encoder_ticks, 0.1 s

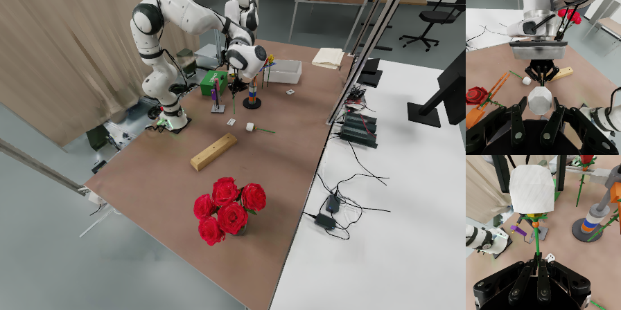R joints 9 3 9 -120 20 94 -121, 366 -308 251, -54 18 -82, 65 71 -27, 6. L joints -58 23 -12 -95 22 157 -46, 323 -230 352, 32 -58 -75, -65 -71 27, 65. Camera 871 -1132 882, -33 50 -80, 86 50 -5
2149,2085,2152,680,2270,3119,673,6,1383,2310,1912,966,2294,3835,1529,65

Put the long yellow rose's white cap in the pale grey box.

2149,2085,2152,680,2270,3119,673,0,1384,2307,1911,967,2292,3829,1532,65
